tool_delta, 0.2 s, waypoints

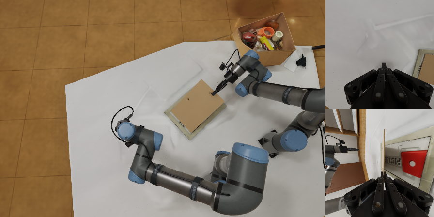R 310 1099 399, -65 48 -58, 36 88 32, 3. L -158 1073 114, 1 100 0, 69 0 72, 0. Camera 1265, -1 96 27, 100 1 0

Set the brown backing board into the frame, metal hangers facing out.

R500513506503500500497 L500500500
